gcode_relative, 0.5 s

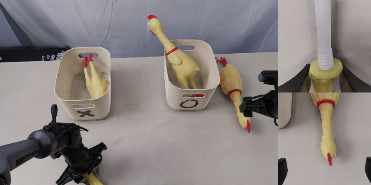R 347 -352 158, 49 -3 -87, -5 -100 0, 99. L 224 167 15, -12 -12 -98, 68 -73 1, 37. Camera -14 28 727, 61 -3 -79, -5 -100 0

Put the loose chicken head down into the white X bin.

T1 G91 G1 X0.0 Y0.0 Z0.0 A0.0 B0.0 C0.0 S99.6
T2 G91 G1 X5.4 Y0.5 Z14.4 A0.0 B0.0 C-0.2 S0.0
